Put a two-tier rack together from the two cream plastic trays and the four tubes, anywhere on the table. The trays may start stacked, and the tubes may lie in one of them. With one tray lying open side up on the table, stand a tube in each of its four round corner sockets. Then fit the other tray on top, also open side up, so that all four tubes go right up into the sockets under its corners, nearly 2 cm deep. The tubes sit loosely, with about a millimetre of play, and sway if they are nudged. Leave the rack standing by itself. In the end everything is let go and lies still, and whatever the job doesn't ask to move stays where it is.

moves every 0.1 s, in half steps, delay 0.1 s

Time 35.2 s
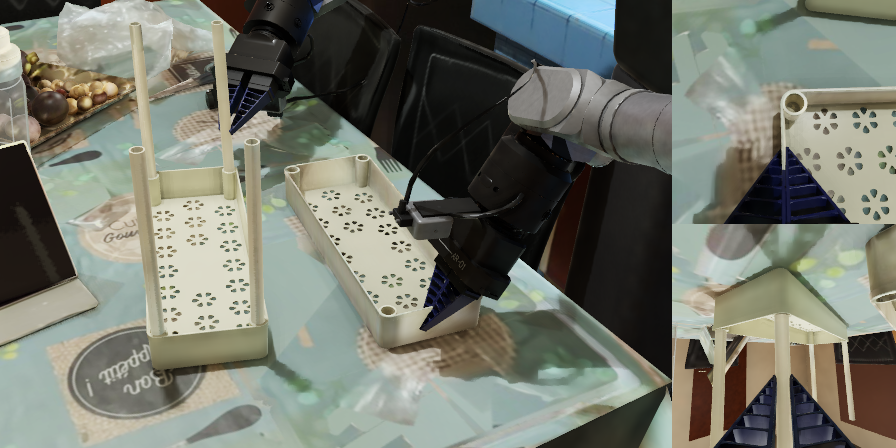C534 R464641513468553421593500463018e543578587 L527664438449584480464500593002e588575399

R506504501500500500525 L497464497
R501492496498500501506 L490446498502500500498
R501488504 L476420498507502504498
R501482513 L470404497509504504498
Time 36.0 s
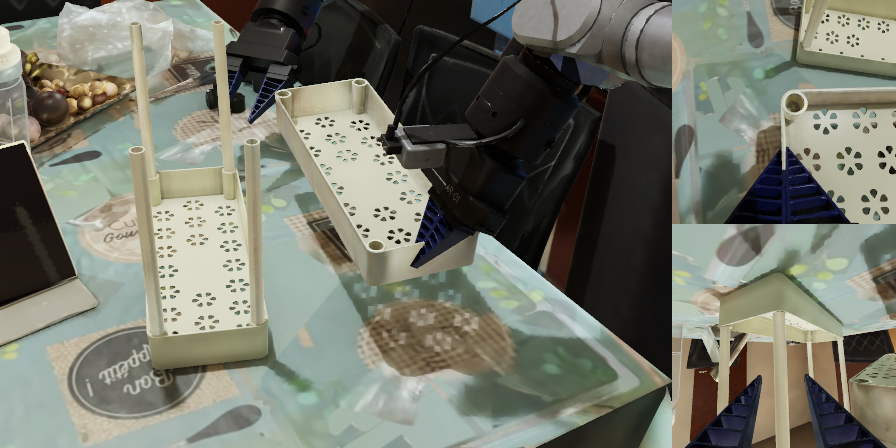C534 R466637518468553421593499463045e546576594 L522636434448585490467491594002e590554389

R502434515480500507500 L449368483514506510498
R497428503475498510500 L450370484514506510498e532430485
R492426498472498512500 L447372483516506510498e531440489
R492426498473500510500 L445374480516504510498
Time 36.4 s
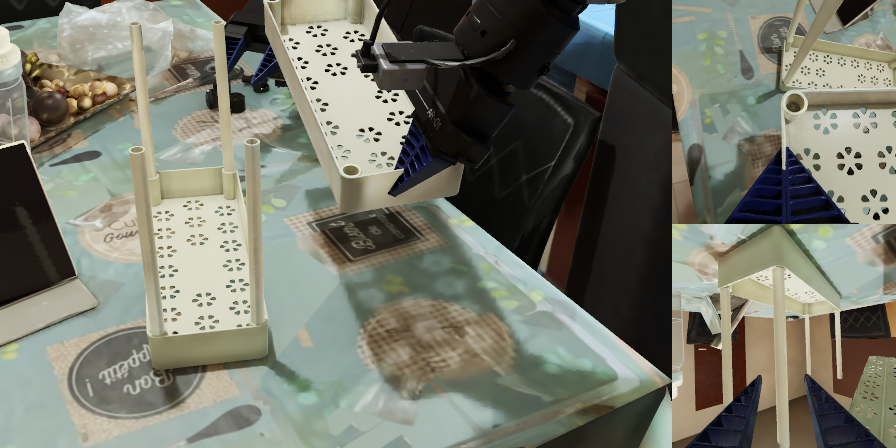C534 R467624520467538414593500464045e550576598 L514612431446584502472480594002e596539385

R492432498475500510500 L433392479514504510498
R494440499477500511500 L420412480514504510498
R494456499484500506500 L402444480515502508498
R494470501489500503500 L389462483515502508498
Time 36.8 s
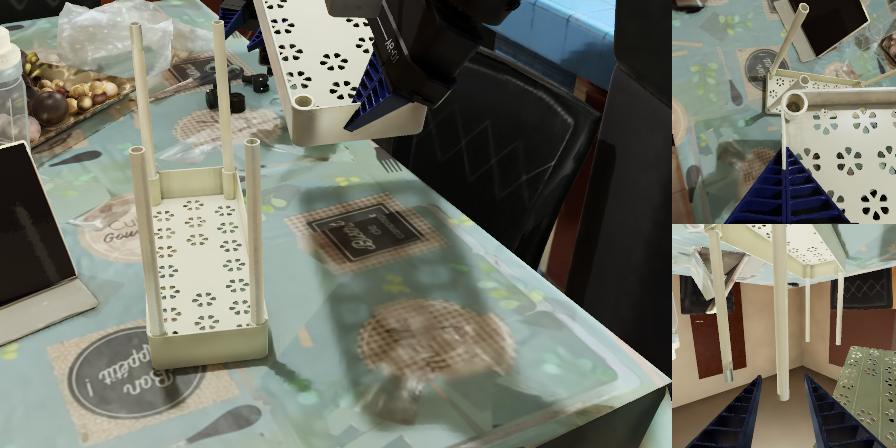C534 R466612520465522409593500464045e551578597 L500594427442581512477470592002e595533386

R496482499493500502500 L385478484513502505498
R496490499 L385480482513500507498
R498492500 L401488484511500505498
R498494500 L414494483509500504498
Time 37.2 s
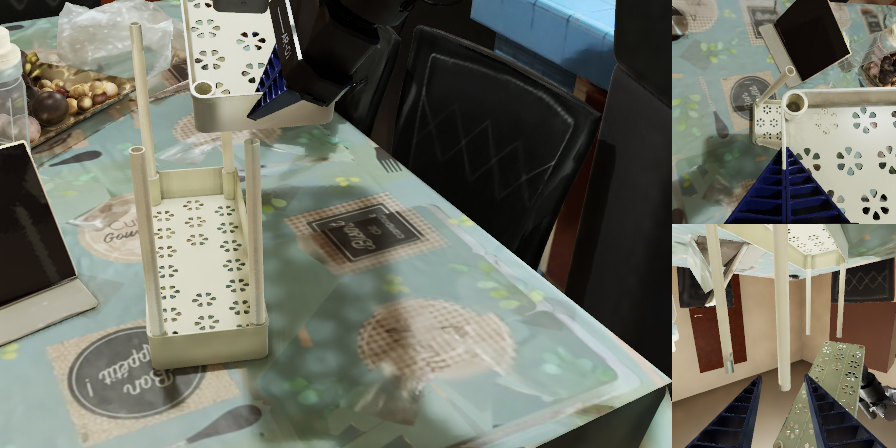C534 R466609520465519408593500464045e551579597 L479591424440578521481462590002e582539392

R498494500 L435498486505498503498
R498494500 L451502488
R498496500 L468500494
R500496500 L480500497
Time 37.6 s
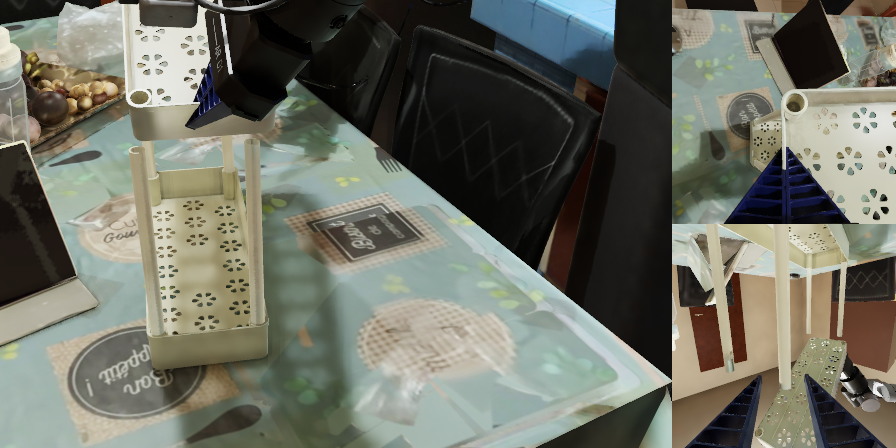C534 R466609520465518408593500464045e551579597 L467592421439576522481459589002e573542399

L490494500
L495494503
L497492503
L497492503
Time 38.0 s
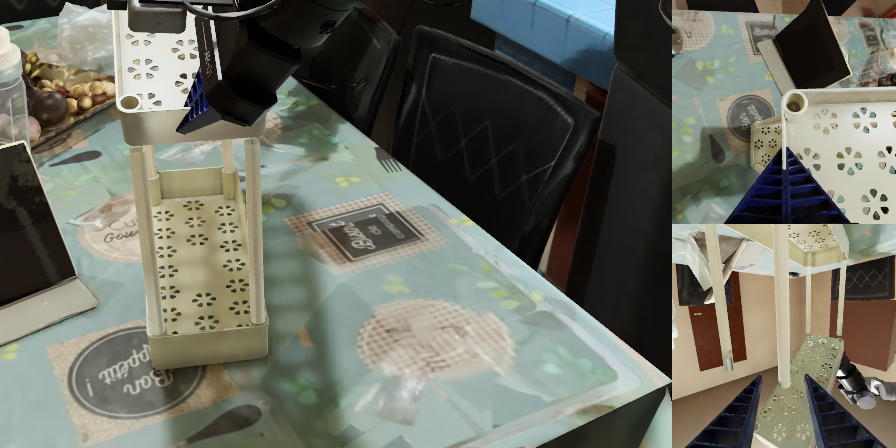C534 R466608520465518408594500465045e551579597 L466593421439576522481459589002e571542400

L497492503
L497492503
L497494503
L498496501
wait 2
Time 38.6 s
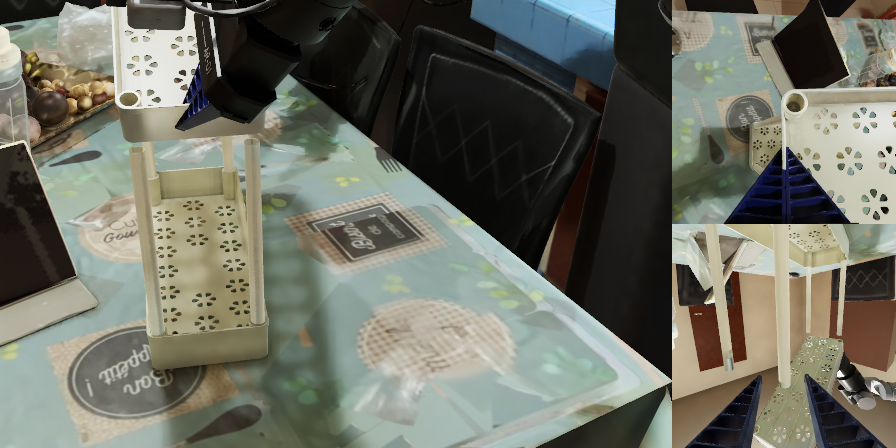C534 R466608520465518408593500465045e551579597 L465592421439576523481459589002e571542400

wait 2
L499510504
L499522506500502500498
L501530502
L504532501
L502522500
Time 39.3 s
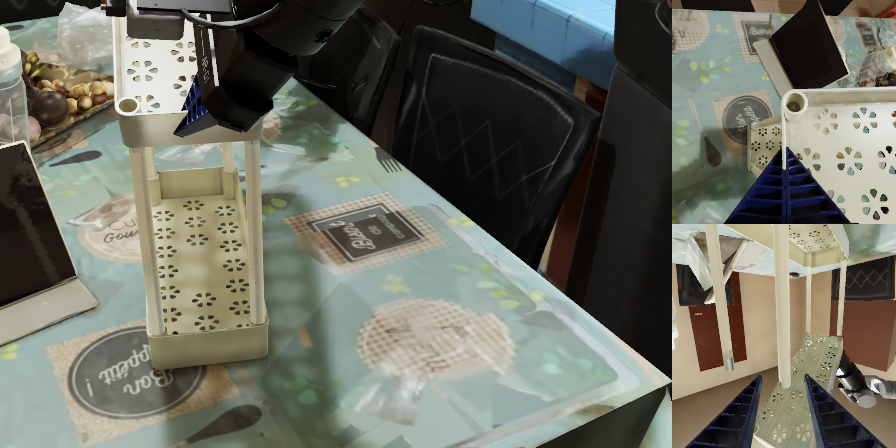C534 R466608520465518408593500464045e551579597 L465595422439575523482458589002e571544400

L501516504
L500508510
L500506510
R497502495500500500491 L499506514
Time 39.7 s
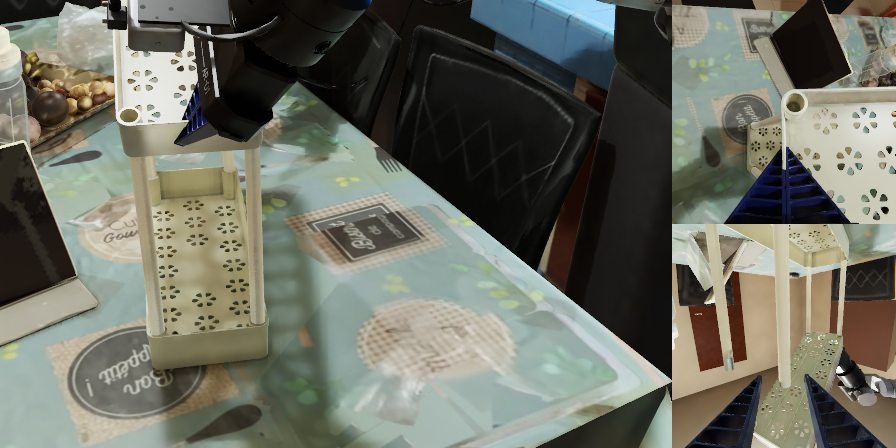C534 R466608520465518408593500464045e551579597 L465597423439576523482458589002e570545401

R495506488500500500491 L499504514
R495508480500500500495 L499504512498500500498
R496510476 L500504510494500499498
R494510476 L501506506488502497498
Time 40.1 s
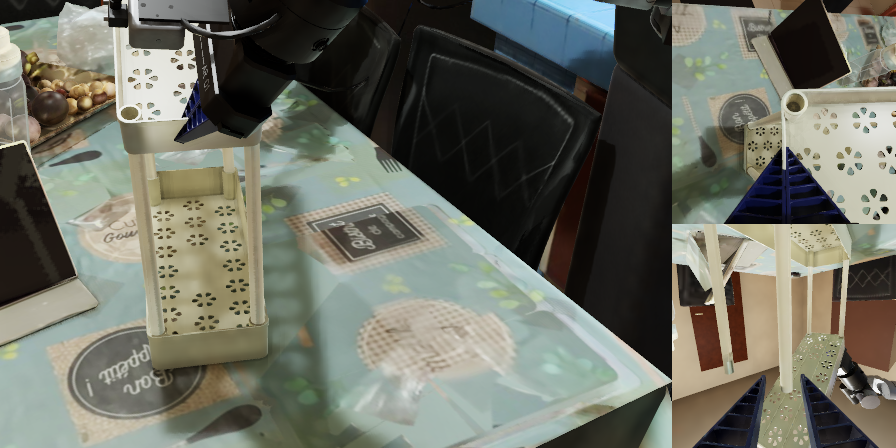C534 R465609518465517408593500464037e550579595 L464598425439576522481459589002e570545401

R492510475 L501506504483502496498
R492512475 L502504500478500497498
R494512476 L503502503476500496498
R495510478 L503504505476502498498
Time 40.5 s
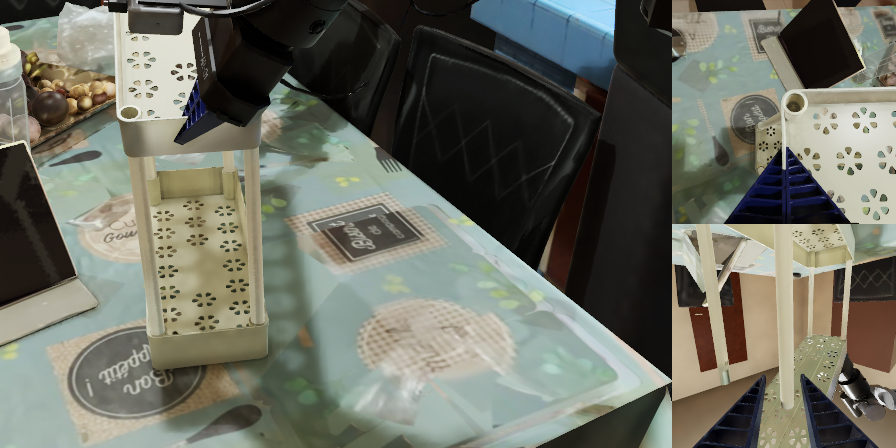C534 R463611514465517408593500464037e548580592 L464598426441580512480471594002e568543403

R497508481 L501502504475502500498
R499504489 L503504503477500501498
R501504494 L503504505479500501498
R501502496 L504504501481500502498
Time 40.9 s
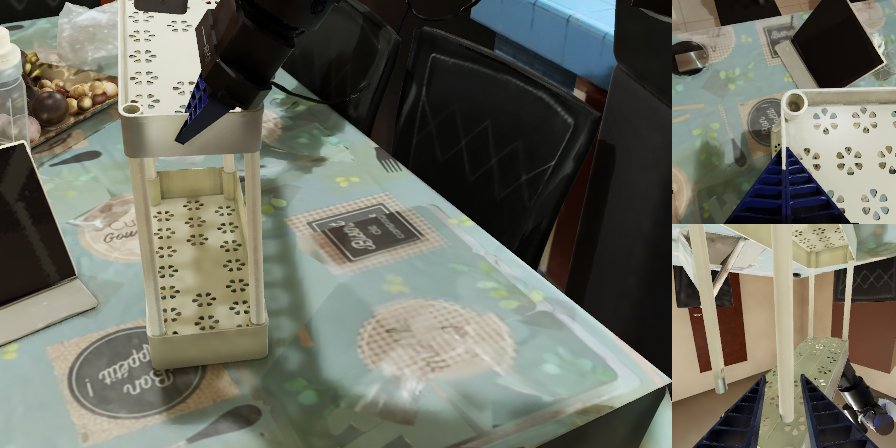C534 R462612511465517408593500464037e547581589 L464599426441580499480487597002e566540405

R501502496 L507502498483498502498
R501502496 L505502495487498501498
R501502496 L505502497492500500498
L503502497
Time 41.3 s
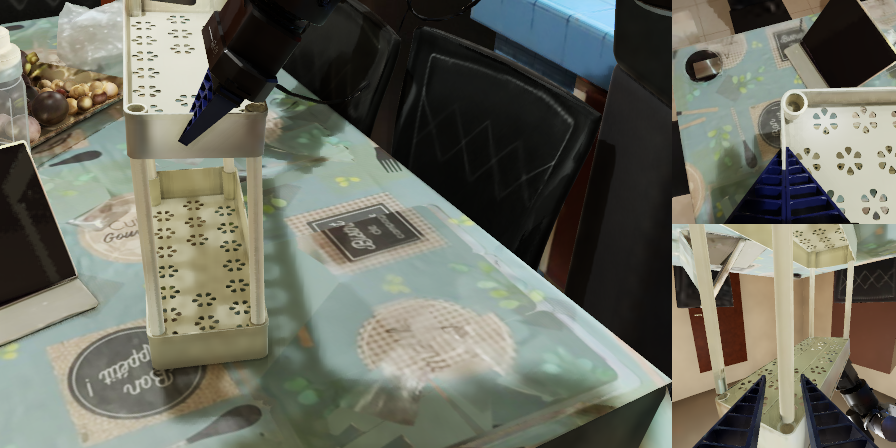C534 R462612511465518408593500464037e547581589 L465599426440579490479496598002e565539406

L502504499
L501504494
L503504495
L503504497
L501504496
L501502496
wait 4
R500500498500500500486
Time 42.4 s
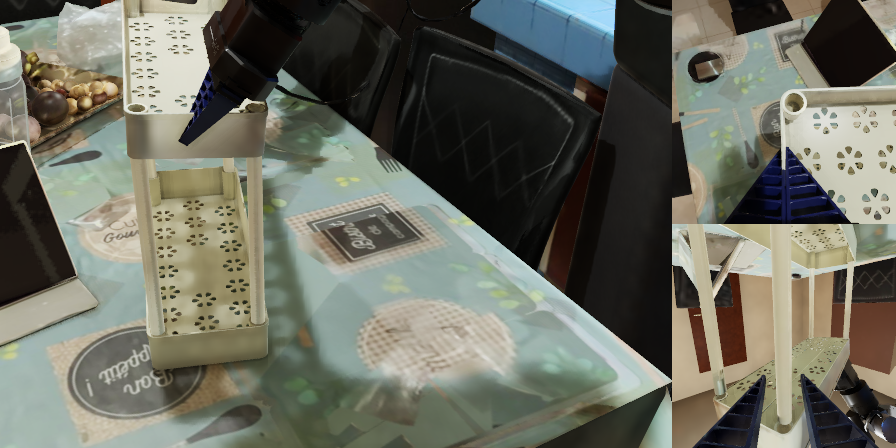C534 R462612511465518408593500464037e547581589 L465599426440579490479497598002e565539406

R499500498500500498486
R499500498500500498470
R498498500500500500476
R500500500500500500487
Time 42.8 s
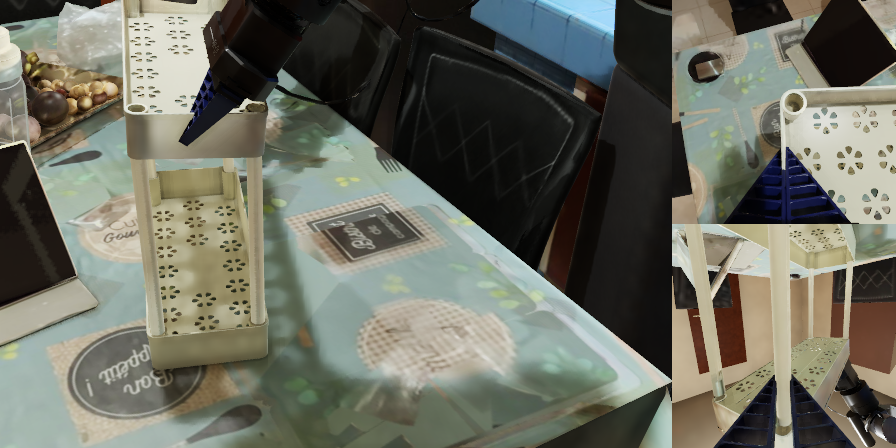C534 R462612510465518408593499464015e547581589 L465599426440579490479497598003e565539406

R500500500500500500487
R500500500500500500487
R497500503
R496500507496500499490
R498500510
R498500510494502499490
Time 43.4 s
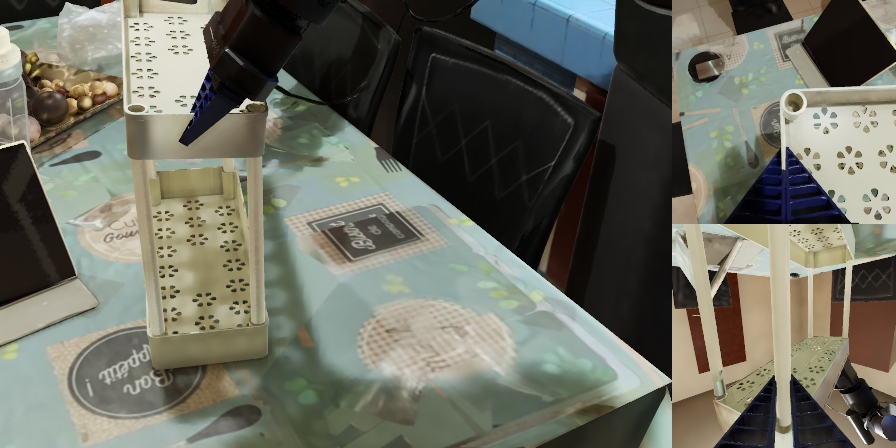C534 R462612511466517408594499465015e546581588 L465599426440579489479497598003e565539406

R498500510
R498500510494502499490
R499500504498500501490
R501500496501500502490
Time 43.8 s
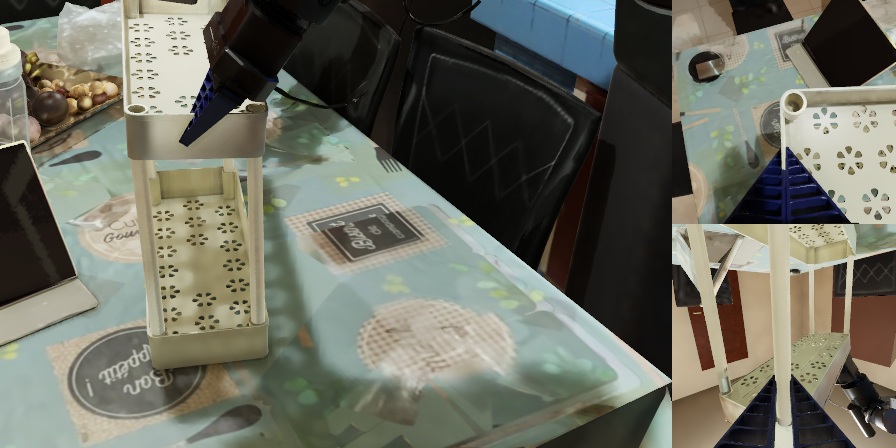C534 R462612512465514407593497464015e546581588 L465599426440579489479497598003e565539406

R502500492506500501490
R504500493
R504500499
R503500503498500501490
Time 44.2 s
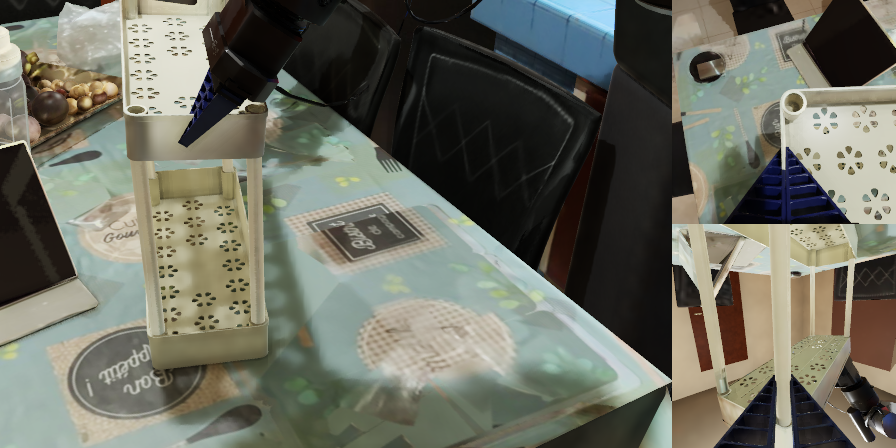C534 R462612511465516408593499464015e547581588 L465599425440579489479497598003e565539406

R502500507496500501490
R500500510494500499490
R501500504
R500500498502502500490
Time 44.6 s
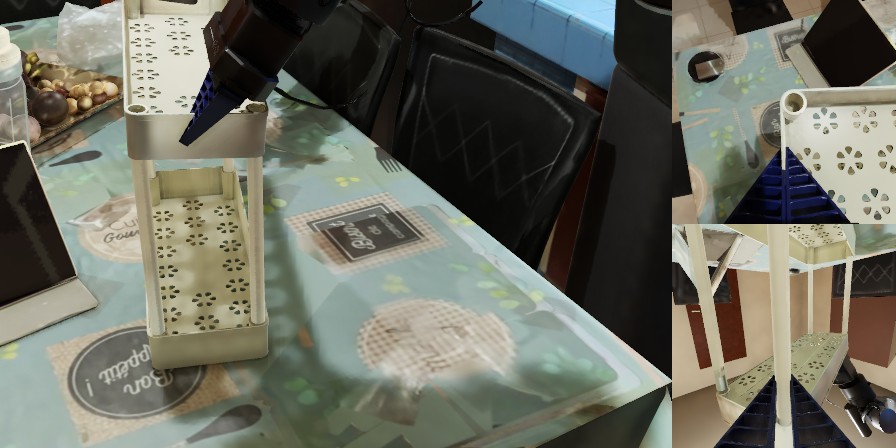C534 R463612512465514407594499465015e547582588 L465599426440579490479497598002e565539406

R501500494503502503490
R504498493503500503490
R502496499
R499496506497500497490
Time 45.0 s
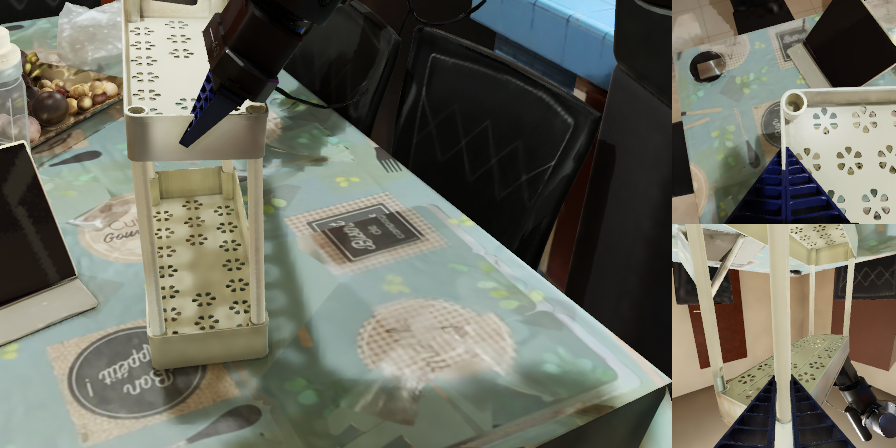C534 R463612511464515408593500464015e548582589 L465599425440579489479498598002e565539406

R499498506
R497500503
R495498503
R495498503
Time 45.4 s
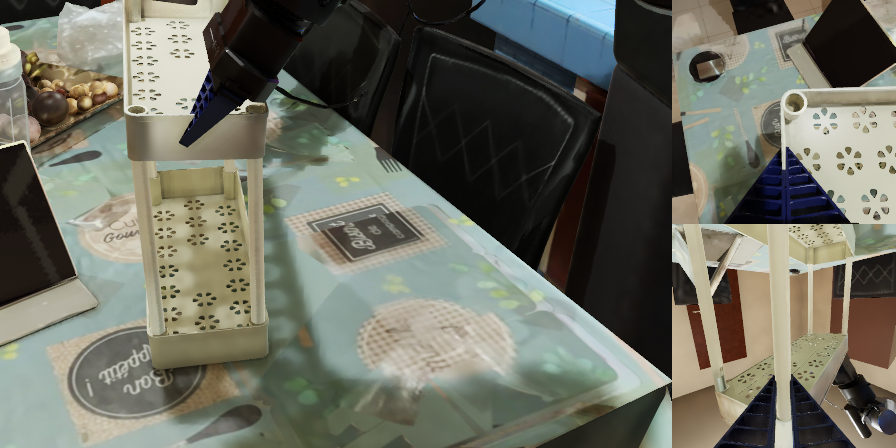C534 R463612512465515407594499465015e547582589 L465599425440579489479498598002e565539406

R497500503
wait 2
L500500502
R501500502500500502490
R505500503497500503490 L499500504500502500498
R507500504 L499500506500504500498
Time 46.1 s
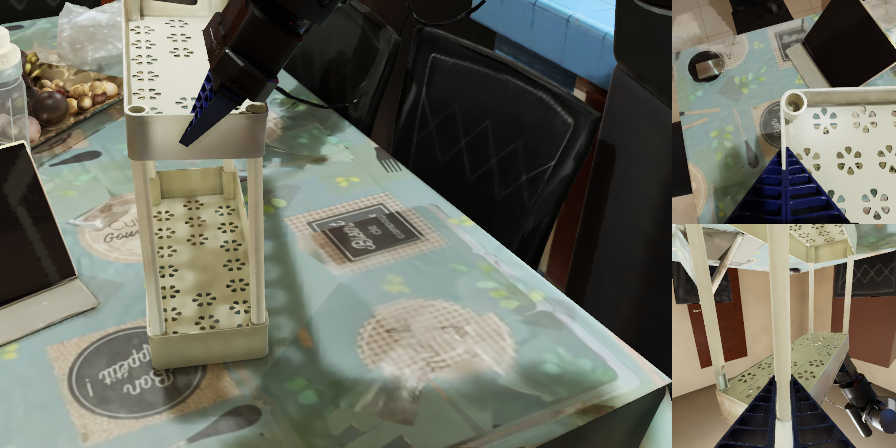C534 R463611512465514407593499464015e547582589 L465599426440579490479497598002e565539406

R505502503 L499500506
R503502503500500502490 L499500504
L499500504498502500498
R502502500
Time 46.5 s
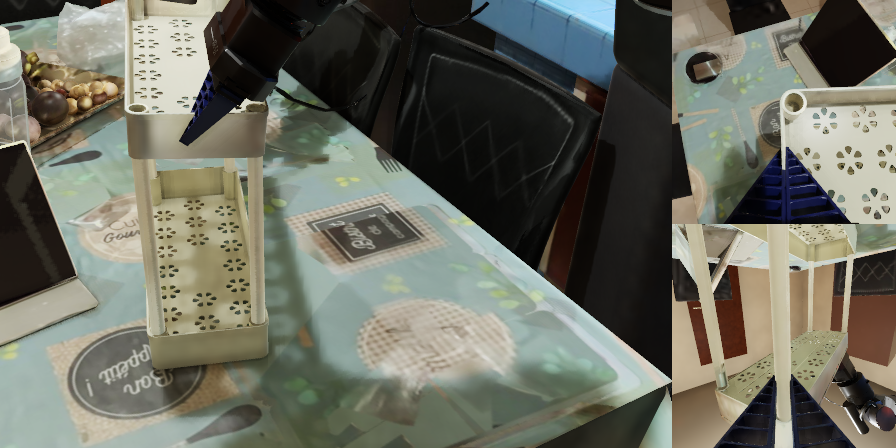C534 R464612513464512407593500464015e548583589 L465599427440579490481498598003e565540407

R502502499500498502521
R502502499500498502521
R500500500500500500516
R503498497
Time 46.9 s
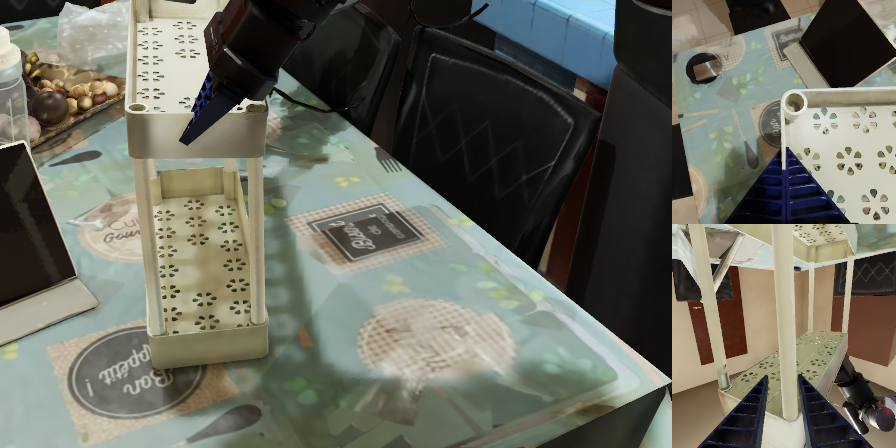C534 R463612513464512407593500464033e548583588 L465599427440579490482498598002e565540407

R508500516
R510500535
R488502549502516499500
R467502552505528497500
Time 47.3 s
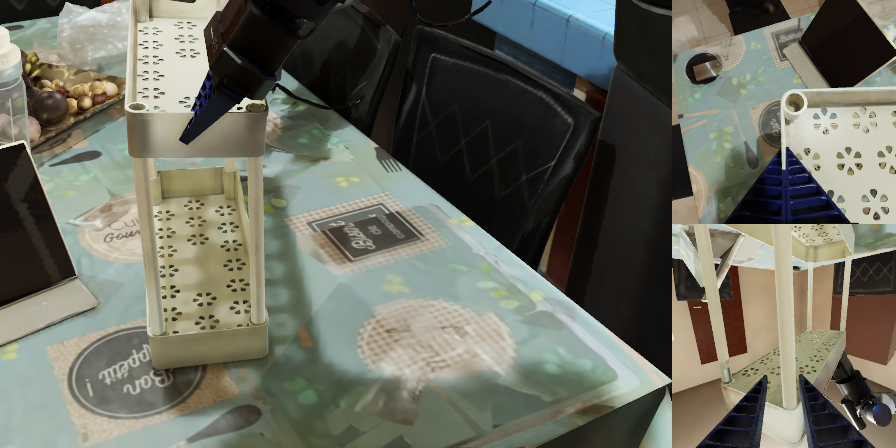C534 R464612518462512408592500462034e550583591 L465599427440579490482498598002e565539407

R451500531505528497500
R438498509505528497500
R433496479504520499500
R436496457502512500500
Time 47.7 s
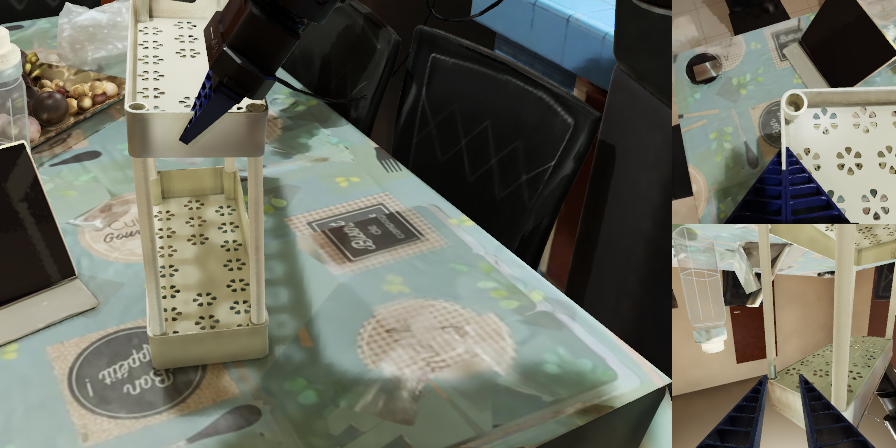C534 R452613523444517419583500444034e552583593 L465599427440579490482498598002e565539407

R442498444502506500500
R448502444
R455500448
R463502452
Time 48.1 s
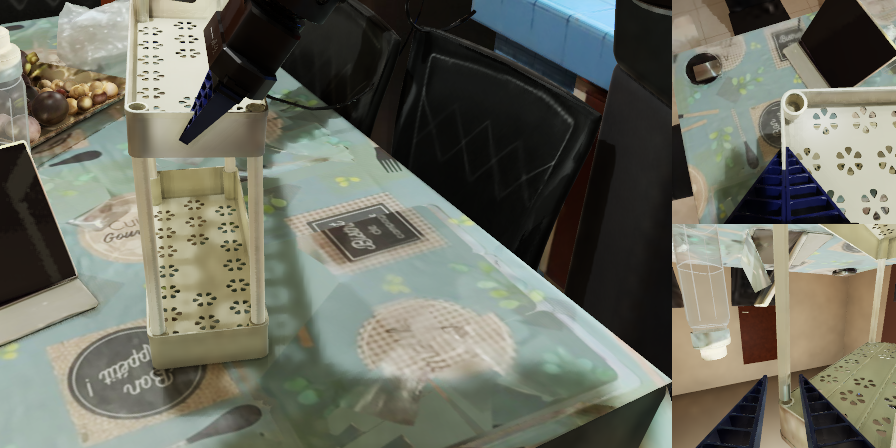C534 R440612513441517421580500440034e544582583 L465599427440579490482498598002e565539407

R477504468
R487502478
R496502493
R501500494
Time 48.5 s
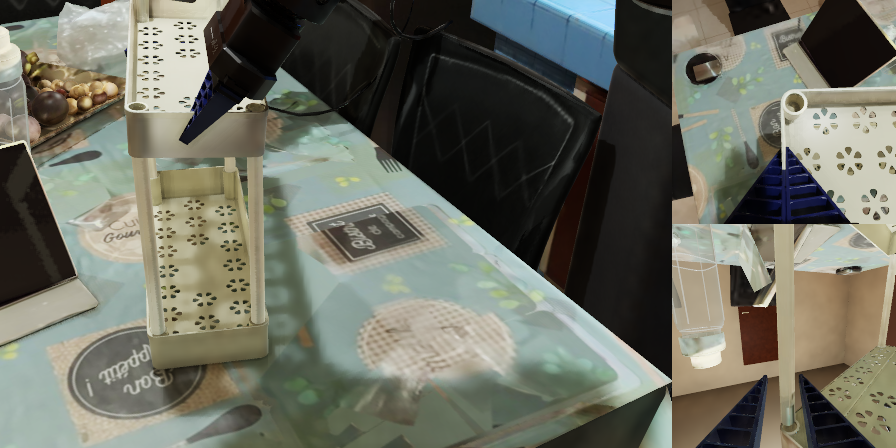C534 R436612508441517421580500440034e539580574 L465599427440579490482498598002e565539407

R503502497
R502504499
R502504499
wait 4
R500500498500500500489
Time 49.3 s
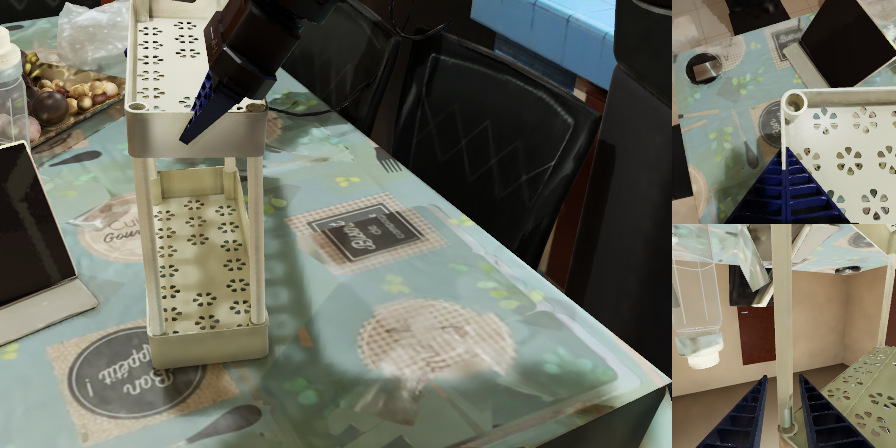C534 R436612507441517421580501440034e538580574 L465599427440579490482498598002e565539407

R500498498500500500489
R500498498500500500471
R500498500500500500477
R500500502500500498487
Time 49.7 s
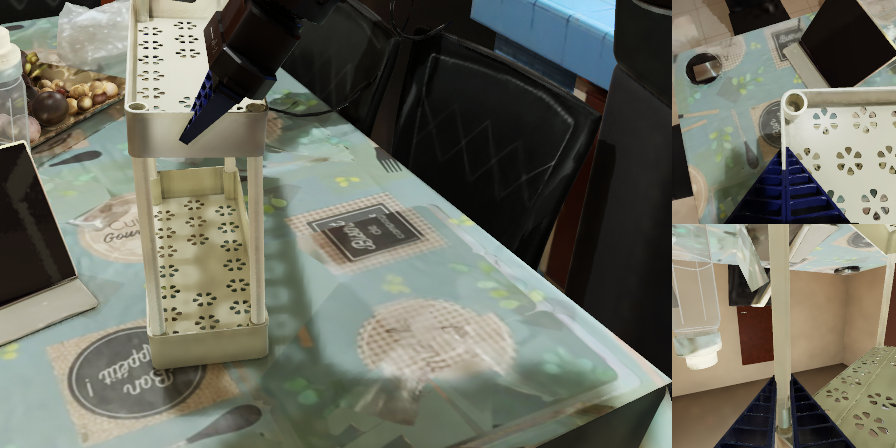C534 R436612507441517421580501440015e538580574 L465599427440579490482498598002e565539407

R500500502500500498487
R500500502500500500487
R500500500
R502500500501502502490
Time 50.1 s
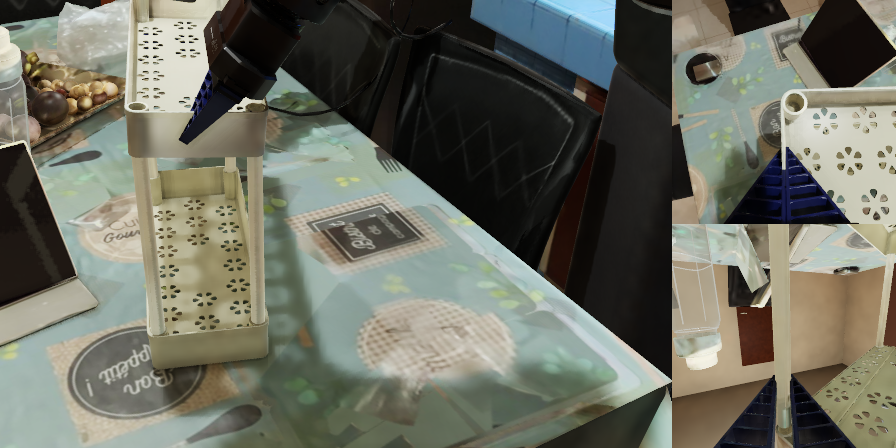C534 R436612507441518421580500441015e539580574 L465599427440579490482498598002e565539407

R501498502500502502490
R502498507496500501490
R500498508
R498498508496500499490
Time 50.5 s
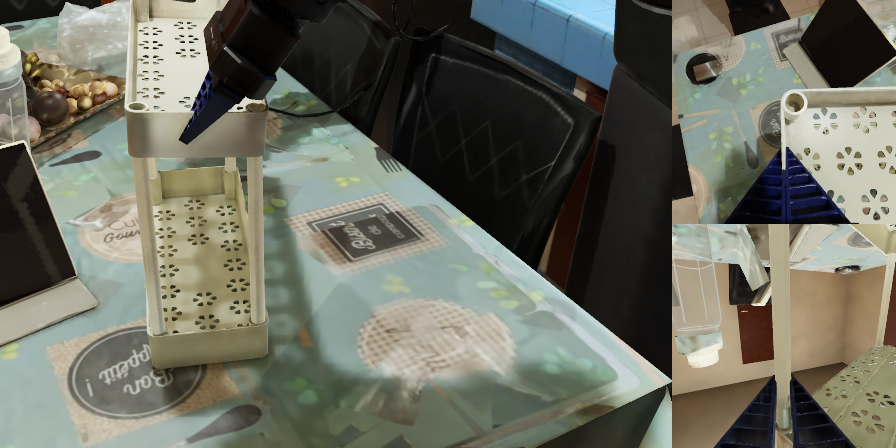C534 R437612508441517421580501440015e539581575 L465599427440579490482498598002e564539407

R500498502
R501498496502500500490
R502498490
R504496491503500503490
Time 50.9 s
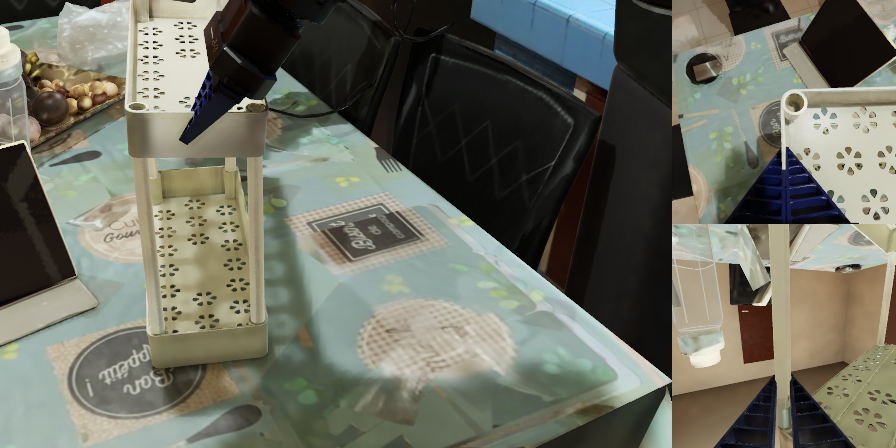C534 R437612508441517421580500440015e539581575 L465599427440579490482498598002e564539407

R503496497
R504496501498498501490
R501496504494498501490
R498496508494500499490
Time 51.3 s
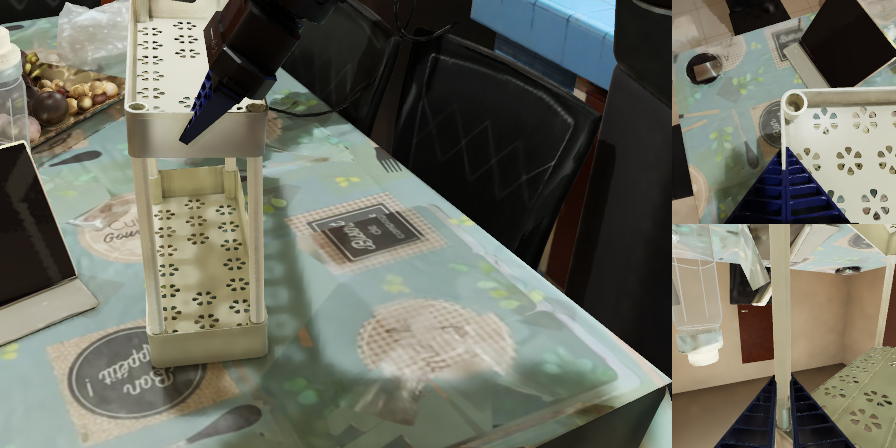C534 R437612508441516421580502440015e540581575 L465599427440579490482498598002e564539407

R500496502
R501496496502500500490
R501494494
R504492491503500503490
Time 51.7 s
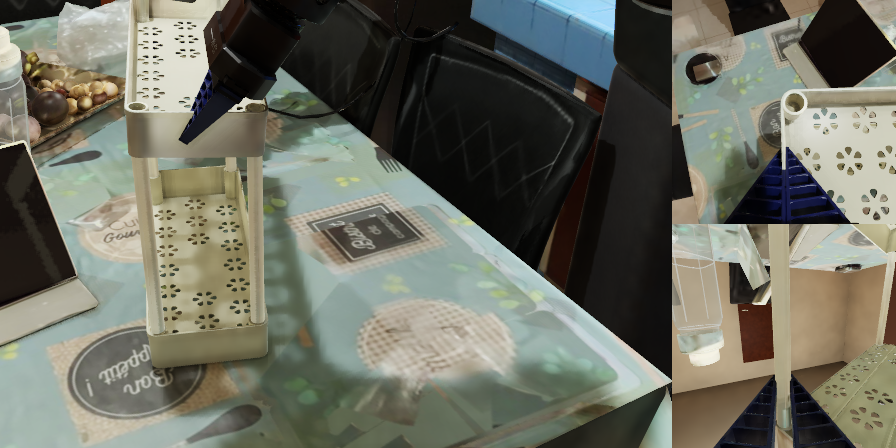C534 R437612508440516421580501440015e540581575 L465599427440579490482498598002e564539407

R503492497500500502490
R500492502496498499490
R499496504
R498496500
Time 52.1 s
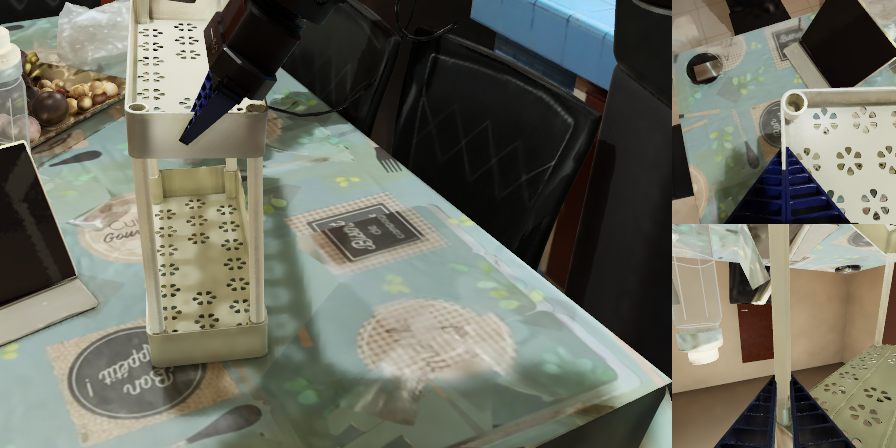C534 R438611508441516421580501440015e540581576 L465599427440579490482499598002e564539407

R498496500
R498496500
R498496500
R498496500
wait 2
L500502500
R499500498 L500502500499500498498
L500502498499498496498
R499502498502500499490 L499502498499498494498
